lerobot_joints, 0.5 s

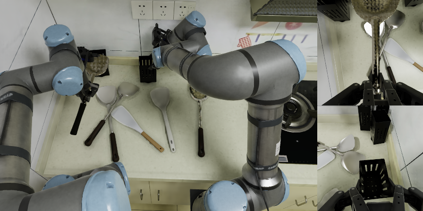R joints -69 -120 -96 -40 125 -67, 624 12 114, -2 60 -80, 100 4 1, 63. L joints -70 -68 -124 -78 90 25, 351 239 212, 0 0 -100, -8 -100 0, 18. Camera -157 -55 994, 53 2 -85, 4 -100 0
{"right_j1.pos": -69.0, "right_j2.pos": -120.0, "right_j3.pos": -96.4, "right_j4.pos": -39.9, "right_j5.pos": 124.6, "right_j6.pos": -67.4, "right_grip.pos": 71, "left_j1.pos": -69.7, "left_j2.pos": -68.1, "left_j3.pos": -124.0, "left_j4.pos": -77.9, "left_j5.pos": 90.2, "left_j6.pos": 24.7, "left_grip.pos": 20}

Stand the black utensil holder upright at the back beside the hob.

{"right_j1.pos": -69.3, "right_j2.pos": -115.5, "right_j3.pos": -95.3, "right_j4.pos": -45.8, "right_j5.pos": 124.7, "right_j6.pos": -67.8, "right_grip.pos": 26, "left_j1.pos": -69.7, "left_j2.pos": -68.1, "left_j3.pos": -124.0, "left_j4.pos": -77.9, "left_j5.pos": 90.2, "left_j6.pos": 24.7, "left_grip.pos": 0}
